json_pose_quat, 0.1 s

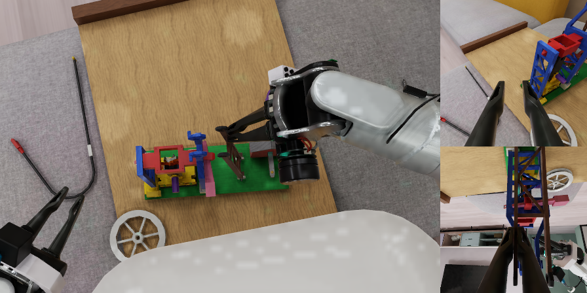R 289 -23 206, 7 66 -74, -99 12 1, 3. L 253 195 174, 75 -57 -34, -60 -80 0, 18. Camera 163 17 781, 19 -4 -98, -20 -98 0
{"right": {"position": [0.289, -0.023, 0.206], "rotation": [0.265, -0.620, 0.699, 0.239], "gripper": 0.003}, "left": {"position": [0.253, 0.195, 0.174], "rotation": [0.183, 0.775, -0.261, 0.546], "gripper": 0.018}}

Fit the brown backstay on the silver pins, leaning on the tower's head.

{"right": {"position": [0.289, -0.020, 0.206], "rotation": [0.263, -0.621, 0.700, 0.237], "gripper": 0.000}, "left": {"position": [0.254, 0.195, 0.174]}}
